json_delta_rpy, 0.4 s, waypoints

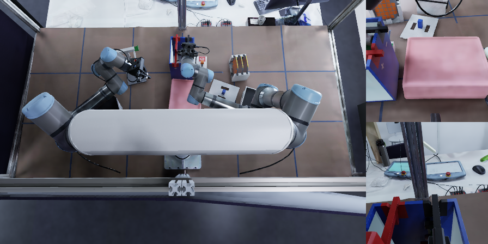R 649 -47 266, 80 -4 -59, -9 -99 -5, 14. L 434 205 302, -6 -57 -82, -99 11 0, 0. Camera -141 -15 1607, 21 1 -98, -1 -100 -1

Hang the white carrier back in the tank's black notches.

{"right": {"position": {"x": 0.1, "y": -0.2, "z": -0.1}, "grip": 0.60}, "left": {"rotation": {"roll": 0.0, "pitch": 0.0, "yaw": 0.1}, "grip": 0.46}}
